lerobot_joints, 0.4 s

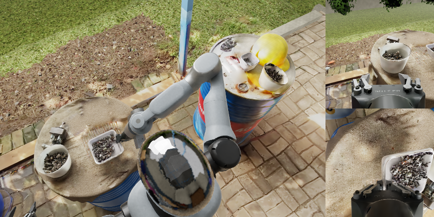R joints -147 -60 98 123 -12 -17 -47, 384 50 69, 31 40 -86, 11 89 45, 7. L joints 142 -53 -114 -121 -52 36 51, 297 481 193, 77 -26 -59, -33 -94 -1, 72. Camera -81 80 1117, 42 -28 -87, -55 -83 0
{"right_j1.pos": -147.1, "right_j2.pos": -59.9, "right_j3.pos": 97.7, "right_j4.pos": 122.8, "right_j5.pos": -12.2, "right_j6.pos": -17.4, "right_j7.pos": -47.0, "right_grip.pos": 7, "left_j1.pos": 142.2, "left_j2.pos": -53.4, "left_j3.pos": -114.2, "left_j4.pos": -120.7, "left_j5.pos": -51.9, "left_j6.pos": 35.5, "left_j7.pos": 51.2, "left_grip.pos": 71}

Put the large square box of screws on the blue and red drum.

{"right_j1.pos": -141.9, "right_j2.pos": -45.3, "right_j3.pos": 96.4, "right_j4.pos": 129.0, "right_j5.pos": -11.4, "right_j6.pos": -18.3, "right_j7.pos": -49.9, "right_grip.pos": 0, "left_j1.pos": 146.7, "left_j2.pos": -53.0, "left_j3.pos": -115.0, "left_j4.pos": -120.7, "left_j5.pos": -55.3, "left_j6.pos": 32.9, "left_j7.pos": 48.7, "left_grip.pos": 31}
